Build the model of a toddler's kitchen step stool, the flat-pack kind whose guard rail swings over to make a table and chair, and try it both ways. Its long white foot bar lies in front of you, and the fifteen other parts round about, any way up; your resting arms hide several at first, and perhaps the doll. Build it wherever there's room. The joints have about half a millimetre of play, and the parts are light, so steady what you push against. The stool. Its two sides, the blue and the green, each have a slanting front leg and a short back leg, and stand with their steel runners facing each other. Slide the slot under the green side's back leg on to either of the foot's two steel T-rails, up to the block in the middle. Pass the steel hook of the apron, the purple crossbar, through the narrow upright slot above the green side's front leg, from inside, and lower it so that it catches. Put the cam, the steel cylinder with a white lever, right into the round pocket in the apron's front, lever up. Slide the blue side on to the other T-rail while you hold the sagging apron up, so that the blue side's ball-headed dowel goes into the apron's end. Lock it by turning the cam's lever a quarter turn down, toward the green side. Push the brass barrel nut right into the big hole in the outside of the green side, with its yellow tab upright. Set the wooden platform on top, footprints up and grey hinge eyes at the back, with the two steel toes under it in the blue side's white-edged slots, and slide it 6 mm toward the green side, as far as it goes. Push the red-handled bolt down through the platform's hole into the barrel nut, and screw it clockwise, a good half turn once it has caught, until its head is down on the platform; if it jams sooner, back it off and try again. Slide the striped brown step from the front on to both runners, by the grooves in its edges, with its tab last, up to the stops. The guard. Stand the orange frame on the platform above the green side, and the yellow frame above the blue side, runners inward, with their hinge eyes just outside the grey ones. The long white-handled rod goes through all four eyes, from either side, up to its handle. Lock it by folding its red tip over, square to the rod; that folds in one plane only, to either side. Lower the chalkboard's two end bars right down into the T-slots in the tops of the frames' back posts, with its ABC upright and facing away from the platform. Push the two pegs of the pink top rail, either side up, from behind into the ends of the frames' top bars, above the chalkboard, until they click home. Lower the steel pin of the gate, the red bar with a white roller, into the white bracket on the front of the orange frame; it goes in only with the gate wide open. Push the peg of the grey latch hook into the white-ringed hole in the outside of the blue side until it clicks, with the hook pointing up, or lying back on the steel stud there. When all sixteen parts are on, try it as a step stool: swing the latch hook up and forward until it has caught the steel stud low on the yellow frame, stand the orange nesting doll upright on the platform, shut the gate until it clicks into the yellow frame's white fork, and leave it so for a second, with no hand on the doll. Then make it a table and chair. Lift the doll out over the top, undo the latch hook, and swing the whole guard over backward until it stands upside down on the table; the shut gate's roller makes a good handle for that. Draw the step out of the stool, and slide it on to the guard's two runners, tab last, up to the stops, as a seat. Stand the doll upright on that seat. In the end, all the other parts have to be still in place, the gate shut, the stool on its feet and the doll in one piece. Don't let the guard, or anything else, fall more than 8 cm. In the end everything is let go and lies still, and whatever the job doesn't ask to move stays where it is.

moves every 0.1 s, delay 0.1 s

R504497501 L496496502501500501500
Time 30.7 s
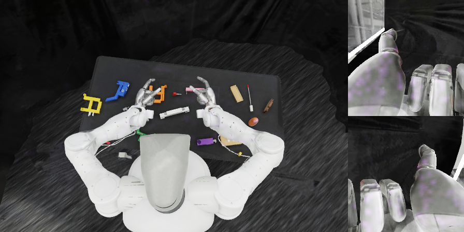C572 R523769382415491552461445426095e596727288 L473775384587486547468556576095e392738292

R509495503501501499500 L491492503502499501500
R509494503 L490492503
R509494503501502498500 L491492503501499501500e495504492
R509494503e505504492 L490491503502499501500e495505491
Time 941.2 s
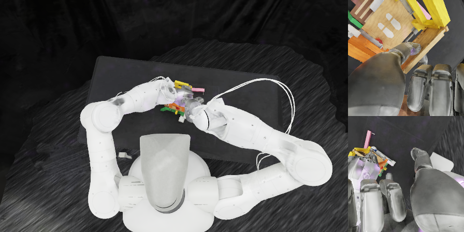C572 R528725329548579538584471453064e596665271 L514771367526577558595489472001e432685312

hold
L500501501
L500501501
L500502500
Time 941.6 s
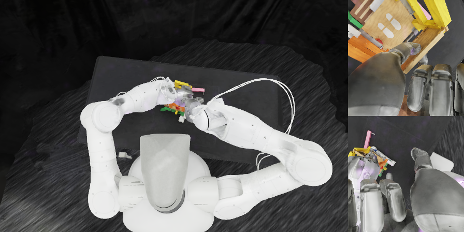C572 R528725329548579538584471453064e596665271 L514771367526577558595489472001e432685312

L500502500
L500502500
L500502499
hold
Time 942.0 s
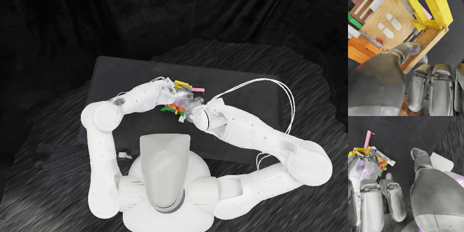C572 R528725329548579538584471453064e596665271 L514772367526577558595489472001e432686312

L499501500
L499501500
L499502501
L500502501
L500502501
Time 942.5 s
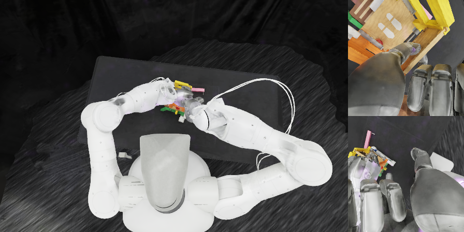C572 R528725329548579538584471453064e596665271 L514773367526577558595489472001e432686312

L500502500
hold
L500502500
hold
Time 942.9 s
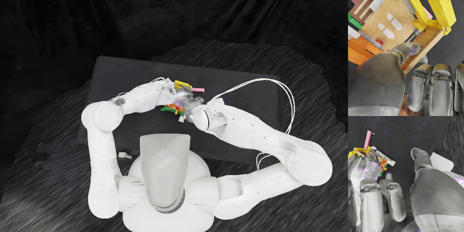C572 R528725329548579538584471453064e596665271 L514773367526577558595489472001e432686312

hold
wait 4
L500500499500500500514
L500500499500500500509
L500500500500500500505
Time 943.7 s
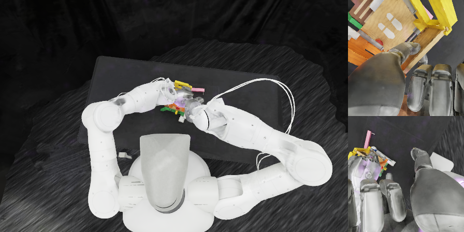C572 R528725329548579538584471453064e596665271 L514774367526577558595490471005e432687312

hold
hold
hold
L499497500500500500518
L498494501500500500518
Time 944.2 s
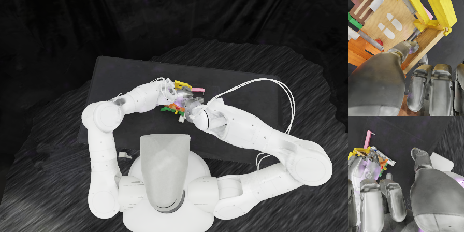C572 R528725329548579538584471453064e596665271 L514773367526577558595490471012e432687312

L499495501500500500510
hold
hold
hold
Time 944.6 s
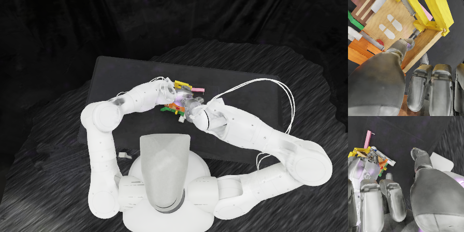C572 R528725329548579538584471453064e596665271 L514772367526577558595490471024e432686312

R500495503500501501500 L500498499
R501489505500502501500 L500496499
R501488504499502501500 L499495499
R501488505499502501500 L499495498
R501488506500503502500 L499495498
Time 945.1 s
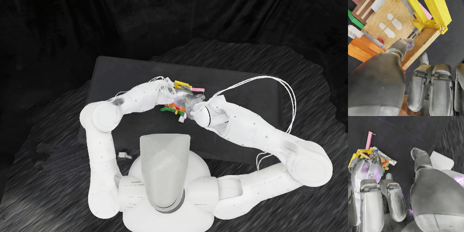C572 R528721331548580536583472451064e596665270 L514771366526578558595490471024e431685312

R501488507500504502500 L499495498
R501488507500504502500 L499495499
R501488507500503502500 L499494499
R501488507500503502500 L499494498
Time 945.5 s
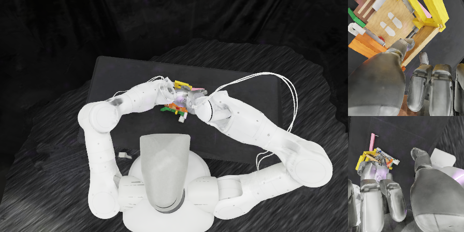C572 R529716334547582533581475447064e595664270 L513769366526578558595490471024e430683311

R500490505500503502500 L499495498
R501492507500504502500 L499494499
R502492510499505503500 L499491499
R501492511499505503500 L499490498
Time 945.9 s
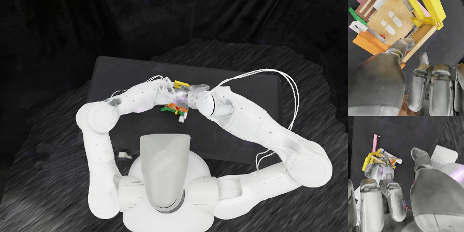C572 R530712337546583531579478442064e594663270 L513766365526578558595490471024e429681310

R501492511500505503500 L498490498
R502492511500506503500 L498490498
R502493510500505503500 L499491499
R501496511500505503496 L500489499
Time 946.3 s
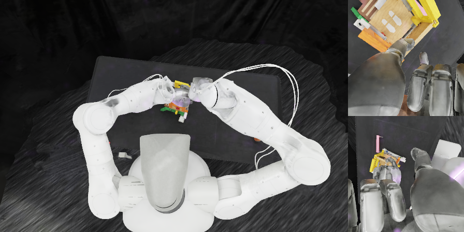C572 R530709342545585527575481436064e593663272 L512762364526578558595490471024e428679308

R501498513499506503500 L500486499
R502499514499507504500 L499485500
R502499513500507504500 L499486500
R502499513500506504500 L499486500
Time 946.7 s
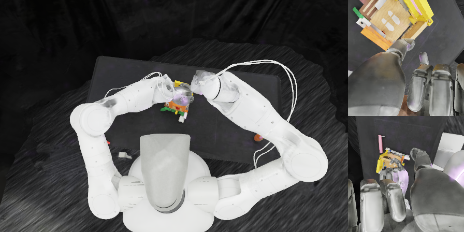C572 R531708347542588522570485430063e592663274 L512756363526578558595490471024e427676307

R502502513500506504500 L500489500
R502505513500506503500 L500493500
R501506512499506503500 L500495500
R501506512499506504500 L500494501
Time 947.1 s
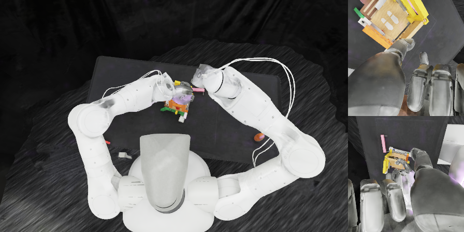C572 R532709353539590519564488424063e591664276 L512753363526578558595490471024e426674306

R502506513500506504500e496498503 L500494501
R502504509500504502500e495496501 L500496501
R501505508500504501494
R501508509500505503494
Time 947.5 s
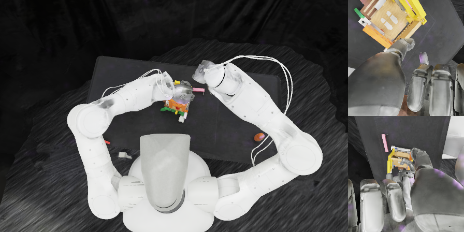C572 R533711357537592516558491419061e590664278 L512751363526578558595490471024e426673305

R501510509500505503500
R501510510500504503500
R501510510500504503500
R502510510499505503500e496499504
